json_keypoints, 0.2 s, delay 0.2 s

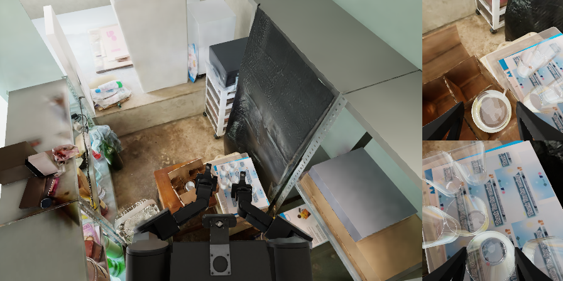R 435 -150 5, 64 -4 -77, -8 -100 -1, 48. L 462 20 83, 74 -11 -66, -18 -98 -4, 54. Camera -110 39 1289, 55 -3 -84, -3 -100 2
{"right": {"points": [357.9, -144.8, 97.6, 437.2, -115.7, 5.9, 432.0, -183.5, 5.0]}, "left": {"points": [373.2, 32.8, 161.9, 456.0, -16.4, 81.4, 469.0, 56.0, 84.3]}}

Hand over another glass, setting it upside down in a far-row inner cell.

{"right": {"points": [357.3, -144.7, 98.5, 436.2, -120.8, 6.4, 431.9, -179.6, 6.3]}, "left": {"points": [373.0, 30.3, 162.1, 455.5, -19.9, 81.5, 468.8, 54.0, 84.1]}}
